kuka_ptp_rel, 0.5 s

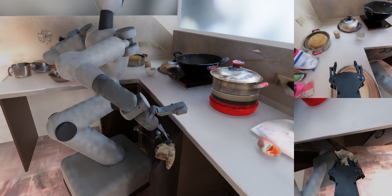R joints -78 7 72 -92 37 25 67, -53 -575 23, 63 -1 -78, -33 -91 -26, 24. L joints 60 34 -79 -125 -39 41 -61, 254 445 191, 76 -26 -60, -34 -94 -2, 70. Camera -516 -1011 501, 57 71 -42, 78 -63 0

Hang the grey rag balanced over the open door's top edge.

R: PTP_REL {A1 -1.99, A2 0.38, A3 2.04, A4 -0.85, A5 0.53, A6 0.81, A7 2.02}
R: GRIP(24.3)
